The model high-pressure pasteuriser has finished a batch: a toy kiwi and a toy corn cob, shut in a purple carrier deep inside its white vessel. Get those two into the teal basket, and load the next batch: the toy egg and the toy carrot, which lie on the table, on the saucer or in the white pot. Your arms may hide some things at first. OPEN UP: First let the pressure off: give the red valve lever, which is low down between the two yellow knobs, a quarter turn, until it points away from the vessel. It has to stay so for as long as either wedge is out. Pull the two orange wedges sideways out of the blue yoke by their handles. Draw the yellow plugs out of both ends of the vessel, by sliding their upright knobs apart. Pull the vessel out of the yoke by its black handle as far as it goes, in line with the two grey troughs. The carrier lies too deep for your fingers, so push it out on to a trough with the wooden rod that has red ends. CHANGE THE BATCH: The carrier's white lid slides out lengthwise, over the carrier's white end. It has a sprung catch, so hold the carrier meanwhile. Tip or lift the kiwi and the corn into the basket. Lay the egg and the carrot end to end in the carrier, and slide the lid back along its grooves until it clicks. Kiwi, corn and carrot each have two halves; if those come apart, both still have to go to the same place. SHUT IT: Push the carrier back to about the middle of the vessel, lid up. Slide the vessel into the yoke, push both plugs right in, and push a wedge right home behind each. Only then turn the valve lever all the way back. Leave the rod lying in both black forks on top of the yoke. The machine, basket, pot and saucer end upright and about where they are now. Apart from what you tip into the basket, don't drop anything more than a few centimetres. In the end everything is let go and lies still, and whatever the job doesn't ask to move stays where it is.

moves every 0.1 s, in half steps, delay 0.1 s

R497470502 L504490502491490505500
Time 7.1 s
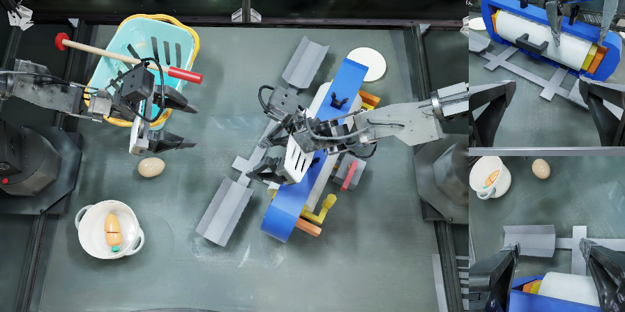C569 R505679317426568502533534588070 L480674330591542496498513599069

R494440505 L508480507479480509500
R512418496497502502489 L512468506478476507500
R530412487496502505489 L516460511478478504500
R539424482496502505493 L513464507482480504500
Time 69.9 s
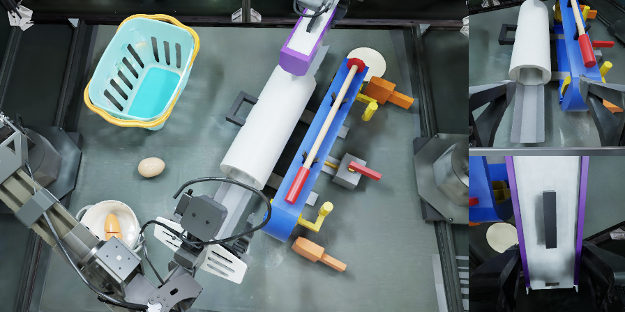C569 R539670387497599487412503548058 L497663288542554573412507546069

R458490416 L479520512523496497500
R457490419 L479526512524498499500
R459490418 L481526518524498499500
R459490418 L482526519524498499500
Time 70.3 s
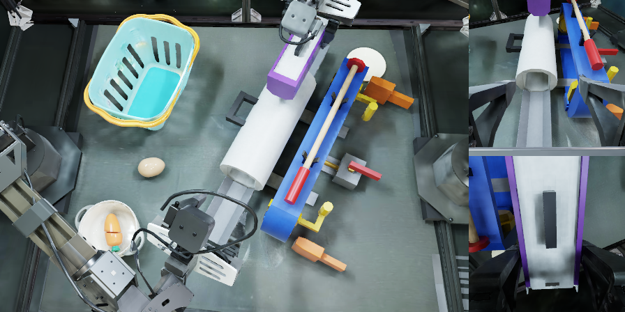C569 R532671374497599487412504547058 L494664289543545578411505546069

R459492418 L490532526522498498500
R458490416 L495536532517498499500
R458492416 L500540536516498501500
R458490416 L506542544511498501500
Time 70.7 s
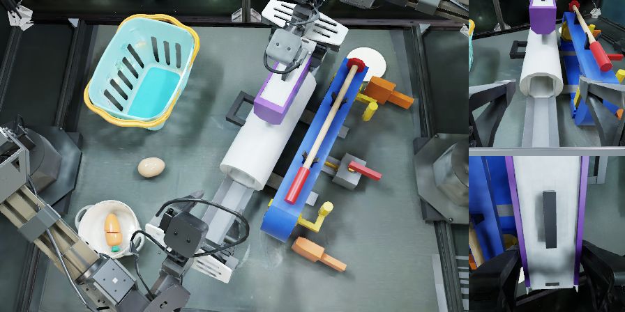C569 R526672360497599487412504548058 L493667291544537582411503546069

R459492418 L513546553510496503500
R461492417 L515546559507496502500
R459494415 L509536544507496502500
R460496419 L501526527505496504500
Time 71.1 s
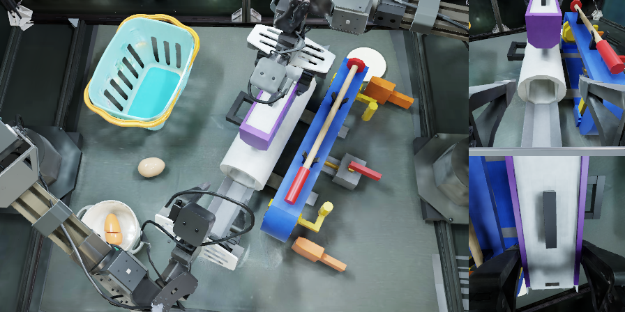C569 R519672347497599488412503548058 L495672297544534583411503546069

R464498427 L496518518505496504500
R468498446 L495518514505498504500
R472506464 L495516514505498504500
R474512477500500503490 L495516514505498504500
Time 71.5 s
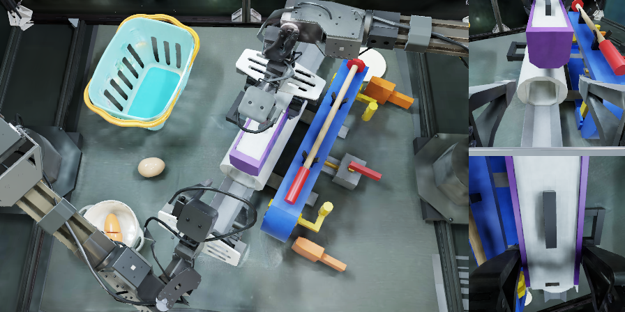C569 R515673335497599488412503547058 L496673298544534583411503546069

R477518483 L497512512
R481516485 L497506510
R482514484 L496502505
R487512483
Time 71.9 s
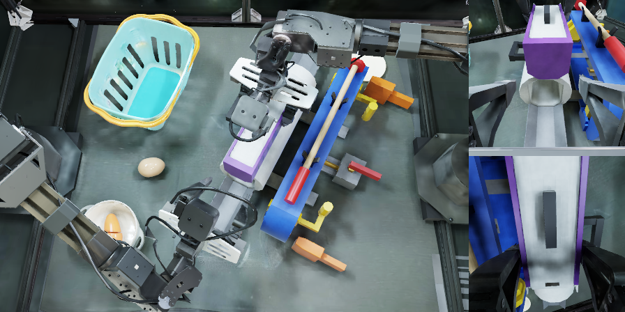C569 R512677334497599488412503547058 L495675300543533584411501545069

R489514483
R489514483
R489512483
R491508485
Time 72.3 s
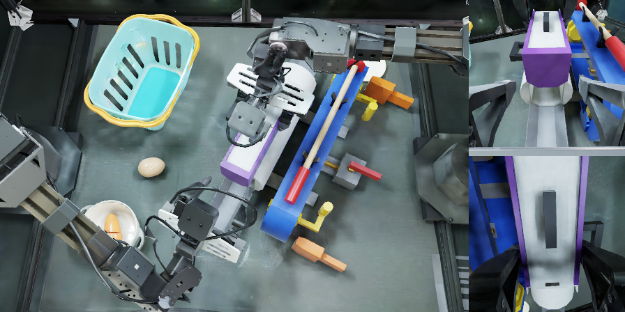C569 R511679333496599488412503547058 L495675300543533584411501545069

R493504488
R494502489
R497502490
R497502490
R497502490
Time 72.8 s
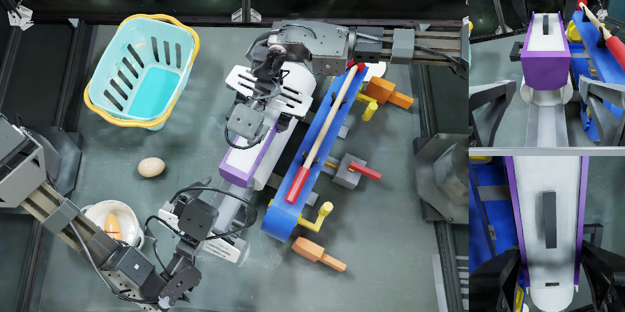C569 R510679332496599488412502547058 L495675300543533584411501545069

R498502491
R498502494
R498500494
R498502494 L508500514
R499500496 L514502527
L519502538
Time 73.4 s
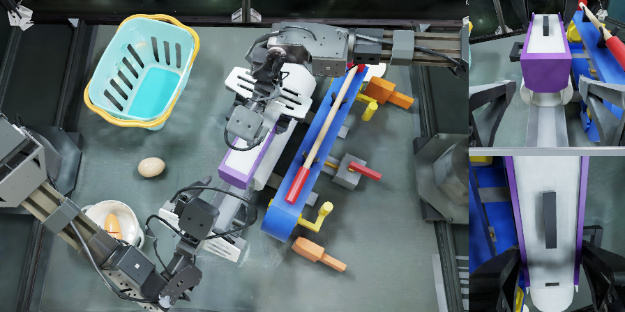C569 R510679331496599488412502547058 L496675301543533584411500545069

L522500541
L521498540
L520496535
L513494523
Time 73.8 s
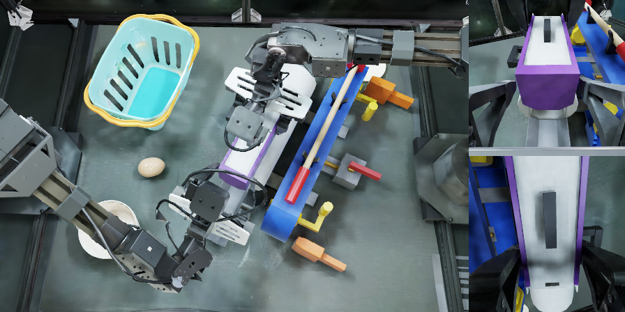C569 R510679331496599488412502547058 L499676308542533585410500544069

L513490520
L513490517
L513488520
L509488511
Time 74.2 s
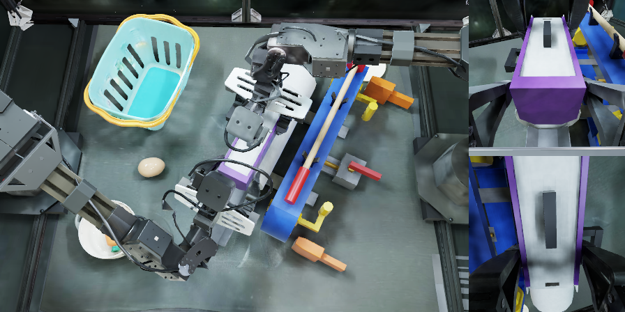C569 R510679331496599488412502547058 L501677312542533585410500544069

L509488508
L509488508
L510488513
L509490515
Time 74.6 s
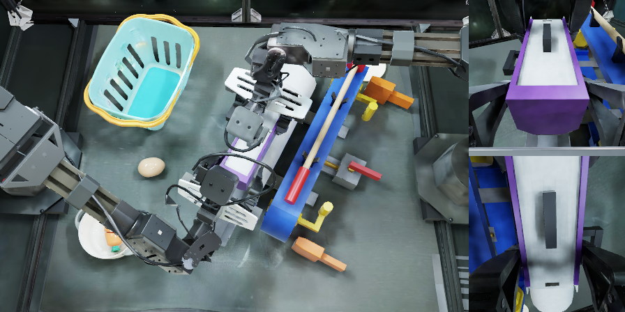C569 R510679331496599488412502547058 L502677314542533585410500544069

L509488511
L506488505
L502488503
L503488498
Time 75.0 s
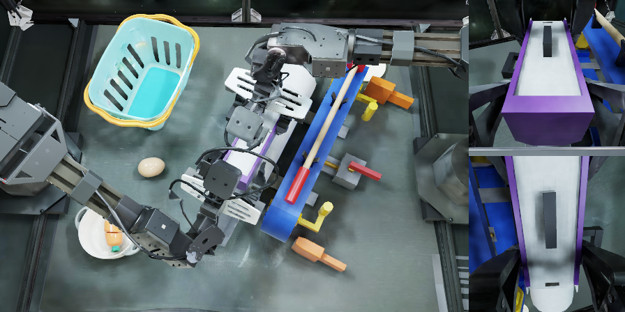C569 R510679331496599488412502547058 L503677316542533585410500544069

L502488499
L502486499499504498460
L502486499498502497460
L502490499499502498460
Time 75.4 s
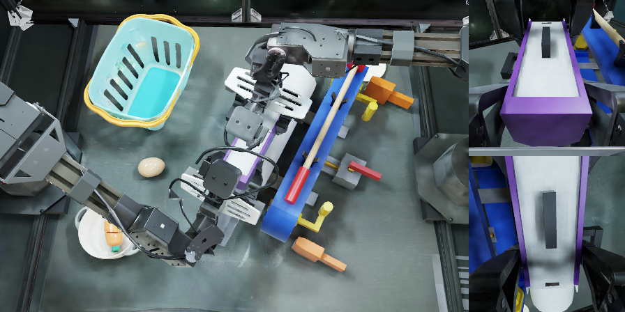C569 R510679331495599488412502548058 L503677316543533584411500545058

L502490499499500498460
L502490499499500498460
L500492500
L502494499
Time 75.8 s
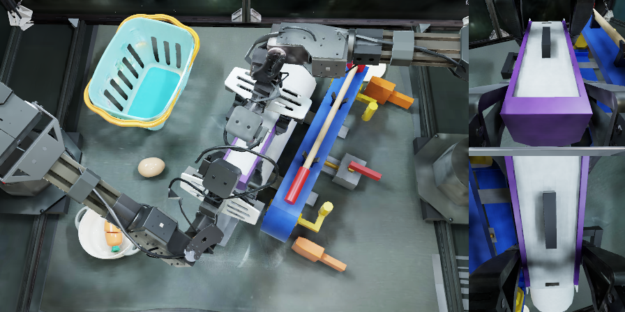C569 R510679331495599488412502548058 L503677316543534584411500545058

L500494500
L503494500
L503494500
L503494500
L501494502
L502496499
L503496500
L503494500
L500496500
L502496499
L500496500
R500500500500500500514 L500498500
R498500501500500500513 L502504499
R500500500500500500511 L500506500
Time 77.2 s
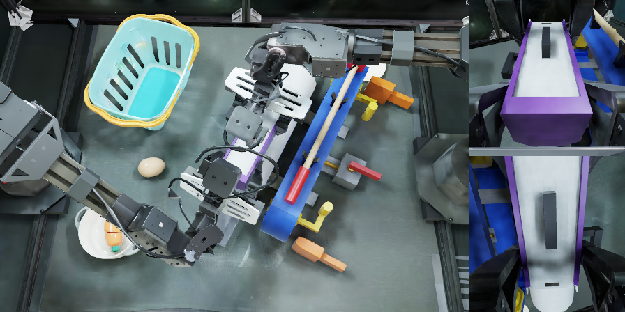C569 R510680331496599488412502547063 L503676316543533584411501545058

R501496507 L499516498
R501472512 L499520498
R501448512 L498522497
R500430510498502504500 L498520497
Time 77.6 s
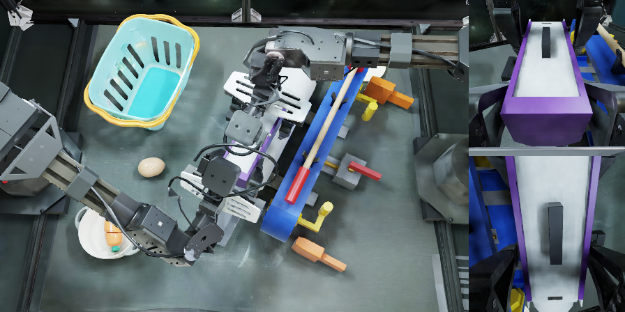C569 R510679329497599487411504546069 L504675316543532584411502545058

R499422508496502508500 L498520497
R494434499481504515491 L499520498
R489446493469502522491 L498520497
R486458488462504527486 L497516500
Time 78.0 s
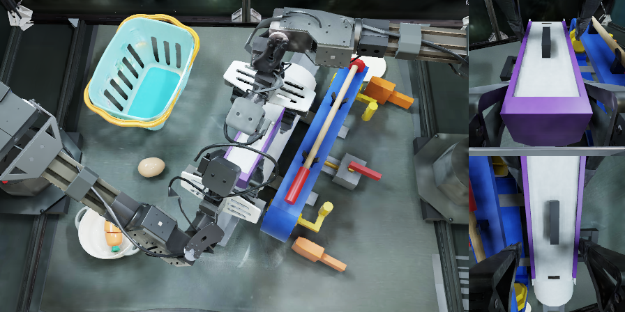C569 R510670328494598480411504546064 L504675316543533584411502545058

R488464481461504528490 L497516500
R489474476461504525483 L497510500
R487484477463504521488 L497506500
R491488489475504514493
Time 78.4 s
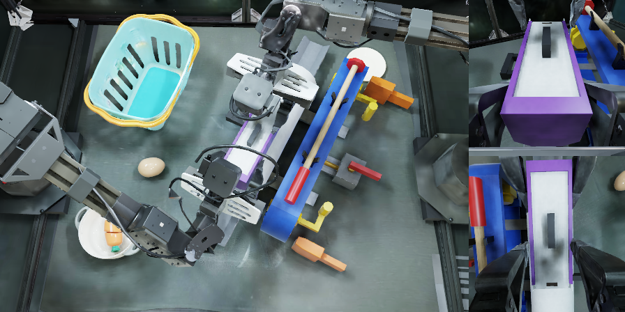C569 R507666324481589458411503546045 L504676316543534584411501545058

R495496494489504509486
R498502497495502504487
R496504498498502504492
R498508494
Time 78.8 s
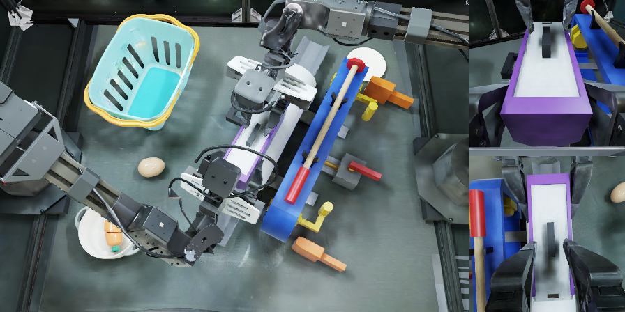C569 R506666322477585452412502547029 L503677316543533584411501545058

R498512494
R495512494
R498508494
R499506496
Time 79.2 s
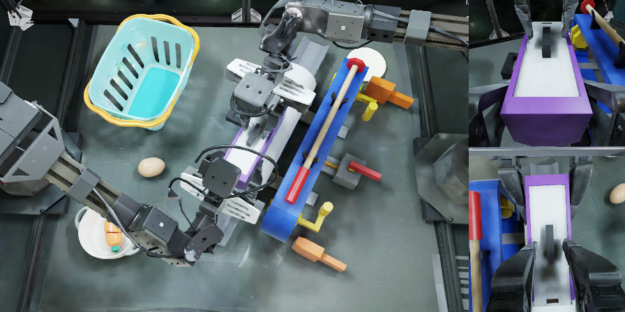C569 R505668322476584452412501547029 L503677316543533584411501545058

R500504497
hold
R502504499
hold
R500502500500500500472 L501502502
R500504500499500498472 L500504503
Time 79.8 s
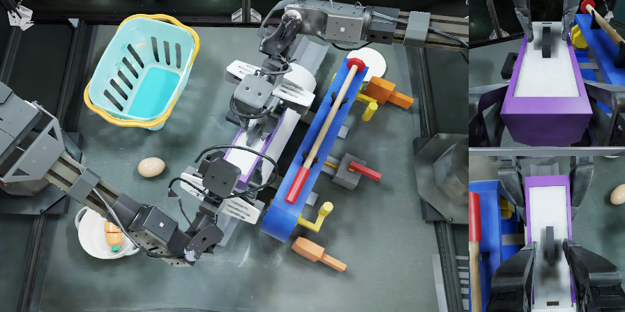C569 R505668321476584452412501547022 L503677316543533584411501545058

R500504500499500498485
R498502501500500500493
R499502498499500498493
R499502498499500498493
R505502509
R509502521
R515502529
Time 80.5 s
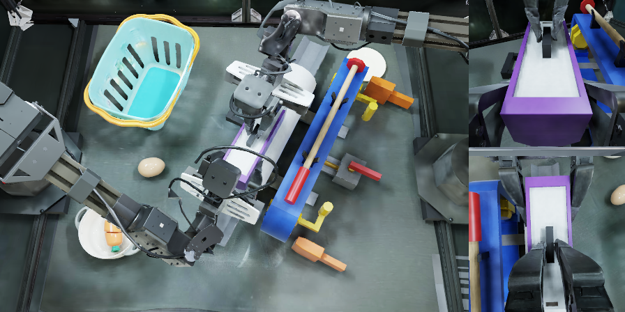C569 R505668321476584451411501546009 L503677316543533584411501545058

R519504538
R528502559
R539502579
R545502587 L499502496
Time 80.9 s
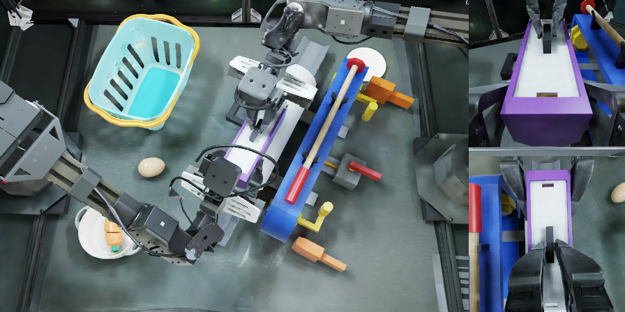C569 R507668325476583450411502546009 L504677317543533584411501545058

R546502588506504498493 L499502496
R546502591506504498492 L498502497
R547504590506504498492 L500502497
R547502590
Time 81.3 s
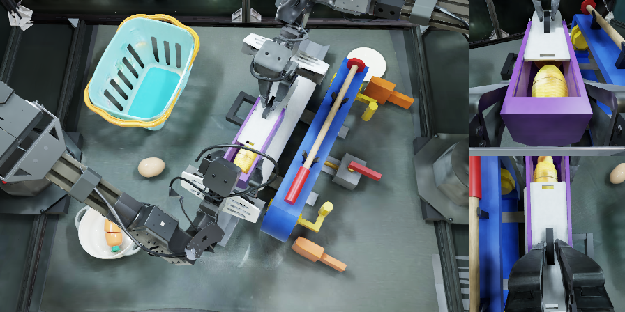C569 R513668337476583450411502546009 L504677317543533584411501545058

R548504592
R548504594
R547504593
R547502593
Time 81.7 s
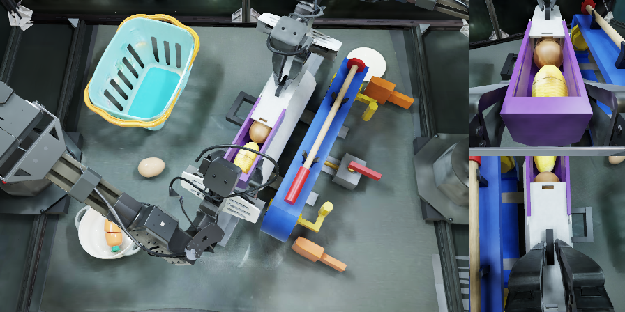C569 R519668348476583450411501546009 L504677317543533584411501545058

R550504600505504496492
R550502600505504496493
R543500585504504499492 L499500496
R531496562
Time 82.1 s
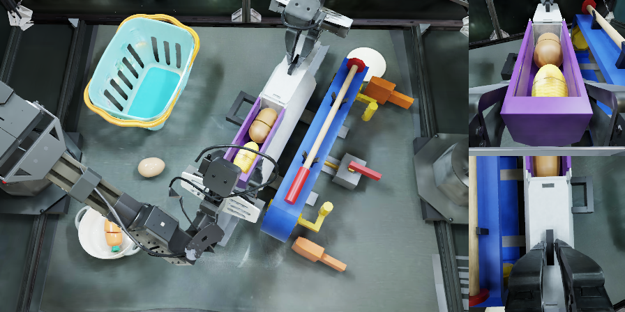C569 R526669362477584451411503546009 L503677317542533584411501545058

R515490536
R508490519
R503478510492500506493
R502468509483500511493
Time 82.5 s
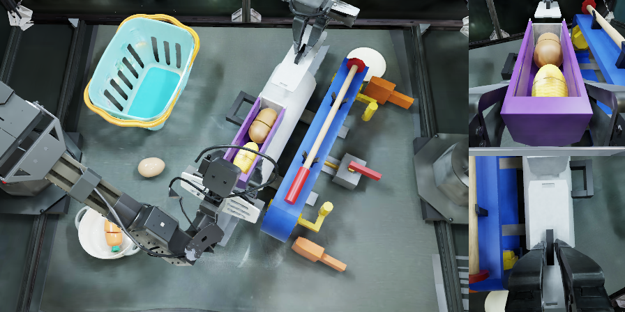C569 R529669367477583450411503546008 L503677317542533584411501545058

R502464509480502513493
R503472510487502510493
R501476507492502509493
R499474506490502510493
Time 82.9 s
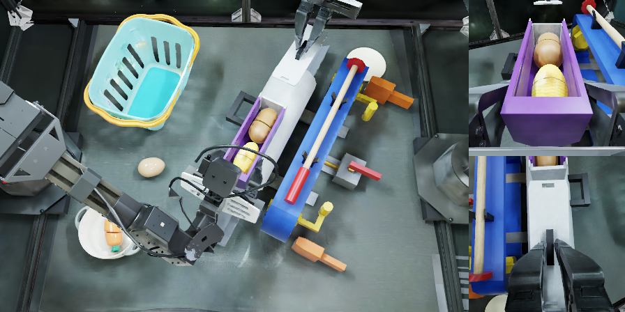C569 R529666367472576442412504546008 L503677317542533584411501545058

R502472506487502510493
R503472508487500510493
R505472509487502510493
R502478509493502508493
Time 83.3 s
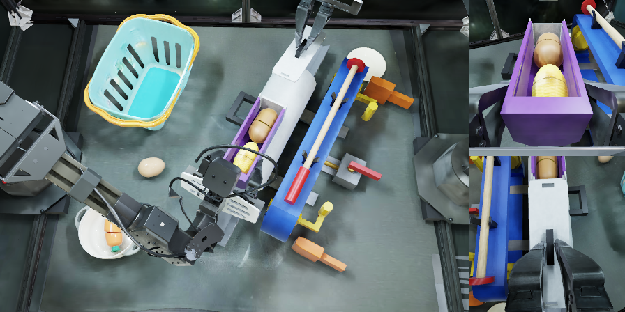C569 R528663366469570436411503546008 L503677317542533584411501545058

R502484509
R502488509
R503490508
R502490509
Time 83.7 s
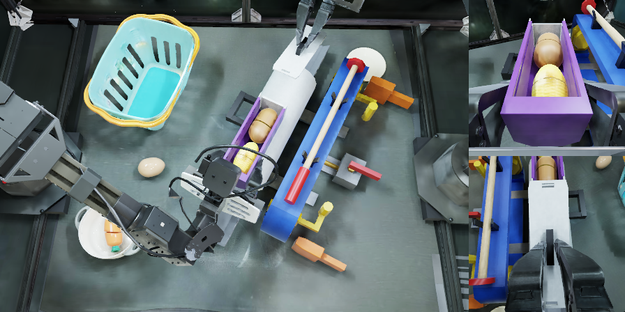C569 R528661367468568434411503546008 L503677317542533584411501545058

R502490509
R502492506
R501492504
R501494502
R501496502
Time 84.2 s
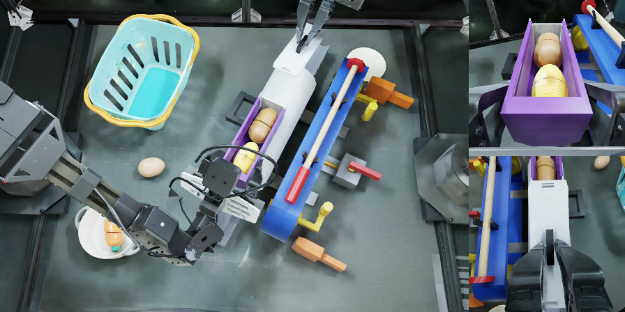C569 R529661367467568434412502547008 L503677317542533584411501545058

hold
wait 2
L499454498
L495410496
L486372505503496500490
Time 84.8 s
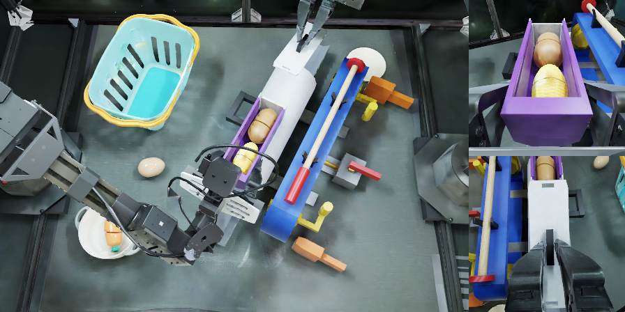C569 R529661368467568434412502547009 L503675316542535584411499545058

L479356519504492499490
L458394540508484507490
L443436554510478513490
L443466557511478514490
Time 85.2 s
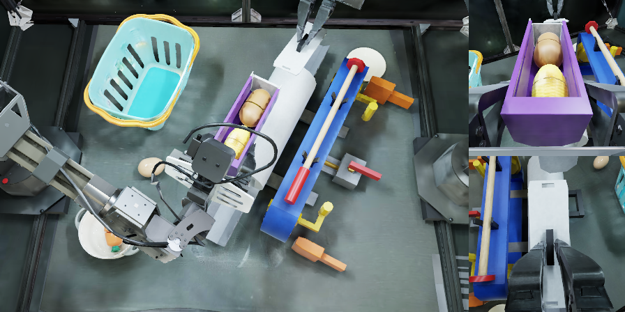C569 R529660368467568434412502547009 L498658318537535586409494542058

L439482565513478517490
L434486572514476522490
L438490566515476519490
L436490568514478522490
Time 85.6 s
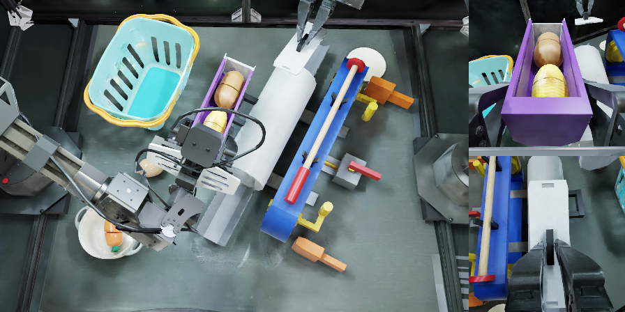C569 R529660368467568434412502547009 L488657325524534591407481531058

L433494567514482525490
L438492563513486523490
L435492566512492529490
L430494567511498534490
